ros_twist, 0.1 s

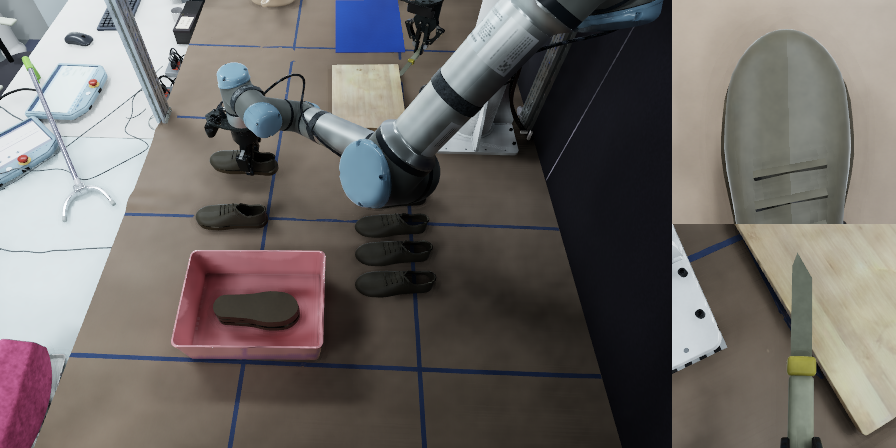R 153 -252 100, 12 23 -97, 88 -47 0, 17. L 657 237 50, 0 0 -100, -14 -99 0, 63. Camera 382 1123 1031, 2 -57 -82, -100 -3 -1

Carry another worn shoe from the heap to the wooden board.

right_twist: {linear: {x: 0.000, y: 0.000, z: 0.000}, angular: {x: 0.00, y: 0.00, z: 0.00}}
right_gripper: {position: 0.000}
left_twist: {linear: {x: -0.004, y: -0.001, z: 0.001}, angular: {x: 0.00, y: 0.00, z: 0.00}}
left_gripper: {position: 0.023}
